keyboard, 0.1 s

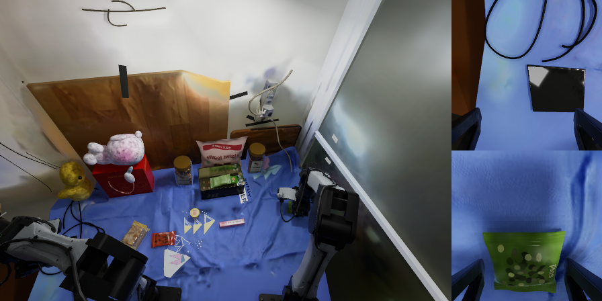R 344 842 431, 1 100 1, 24 -2 97, 75. L -491 701 174, -25 97 6, 88 20 43, 89. Camera 864, 3 74 67, 100 -3 0

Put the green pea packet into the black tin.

R> r1 x5
